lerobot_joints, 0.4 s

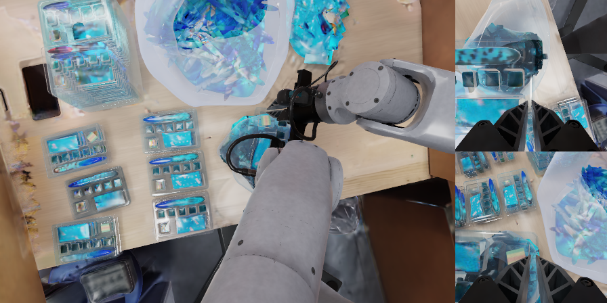R joints 16 -46 -30 -105 83 38 15, 428 -35 230, 19 46 -87, 93 -37 0, 5. L joints -56 -94 56 -116 -89 18 -32, 293 19 234, 0 0 -100, -93 38 0, 4. Camera 334 126 889, 4 -8 -100, -22 -97 7
{"right_j1.pos": 16.1, "right_j2.pos": -45.5, "right_j3.pos": -30.1, "right_j4.pos": -104.8, "right_j5.pos": 83.2, "right_j6.pos": 37.7, "right_j7.pos": 15.0, "right_grip.pos": 6, "left_j1.pos": -55.7, "left_j2.pos": -93.8, "left_j3.pos": 56.2, "left_j4.pos": -115.7, "left_j5.pos": -88.9, "left_j6.pos": 17.5, "left_j7.pos": -32.2, "left_grip.pos": 4}

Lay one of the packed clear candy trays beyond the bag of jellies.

{"right_j1.pos": 16.2, "right_j2.pos": -45.6, "right_j3.pos": -30.3, "right_j4.pos": -104.7, "right_j5.pos": 83.1, "right_j6.pos": 37.7, "right_j7.pos": 15.2, "right_grip.pos": 1, "left_j1.pos": -55.7, "left_j2.pos": -93.8, "left_j3.pos": 56.2, "left_j4.pos": -115.8, "left_j5.pos": -88.9, "left_j6.pos": 17.5, "left_j7.pos": -32.3, "left_grip.pos": 18}
